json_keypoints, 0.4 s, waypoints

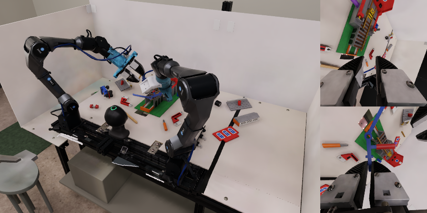R 247 -87 302, 54 24 -81, 52 66 54, 9. L 270 64 330, 37 -64 -67, 31 -60 74, 29. Camera -543 -509 840, 71 40 -57, 49 -87 0
{"right": {"points": [181.7, -115.4, 398.9, 239.0, -96.6, 294.1, 254.3, -77.2, 310.1]}, "left": {"points": [226.0, 140.6, 410.4, 277.8, 49.1, 347.6, 262.6, 78.1, 311.7]}}

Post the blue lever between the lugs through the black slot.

{"right": {"points": [180.6, -109.1, 418.9, 248.7, -80.2, 323.8, 254.2, -64.4, 334.7]}, "left": {"points": [207.7, 131.4, 425.0, 245.2, 28.4, 370.5, 224.3, 51.6, 333.6]}}
